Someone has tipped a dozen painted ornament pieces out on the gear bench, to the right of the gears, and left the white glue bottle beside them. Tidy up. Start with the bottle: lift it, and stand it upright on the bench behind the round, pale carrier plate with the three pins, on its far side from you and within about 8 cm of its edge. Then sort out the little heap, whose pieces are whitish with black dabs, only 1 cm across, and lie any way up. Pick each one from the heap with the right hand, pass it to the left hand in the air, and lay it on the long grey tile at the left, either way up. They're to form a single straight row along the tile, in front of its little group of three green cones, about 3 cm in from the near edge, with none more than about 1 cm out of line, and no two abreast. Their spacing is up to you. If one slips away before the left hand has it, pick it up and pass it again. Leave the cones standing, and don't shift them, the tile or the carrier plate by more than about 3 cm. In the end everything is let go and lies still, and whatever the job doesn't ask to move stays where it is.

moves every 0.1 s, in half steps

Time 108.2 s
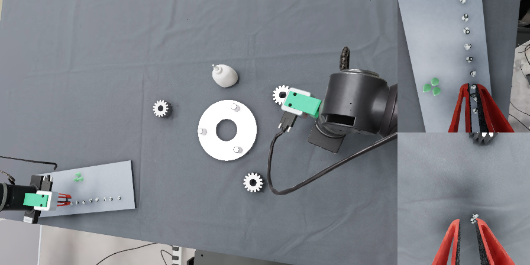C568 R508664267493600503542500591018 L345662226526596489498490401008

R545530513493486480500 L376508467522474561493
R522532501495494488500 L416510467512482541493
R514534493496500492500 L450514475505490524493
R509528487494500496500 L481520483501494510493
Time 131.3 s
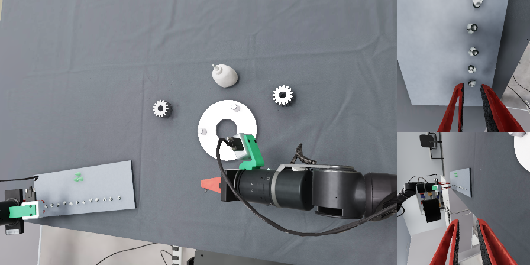C568 R449644239407538504537593499020 L319666220500600499511499401019

L492432502
L494452502
L496470502
L498486498
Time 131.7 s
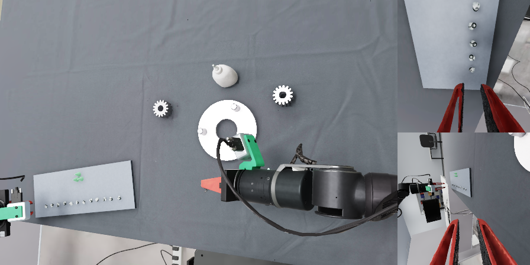C568 R449644239407538504537593499020 L318659220500600500511500401019

L498492498
L500496498
L500496498
L500496498
L500496498
hold
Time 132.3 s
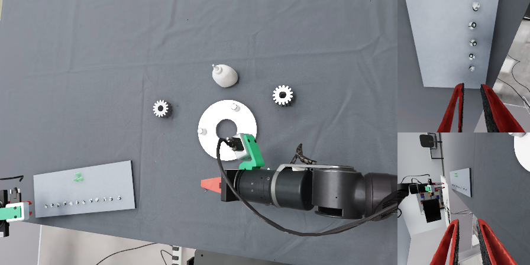C568 R449644239407538504537593499020 L318658220500600500511500401019

hold
hold
hold
hold
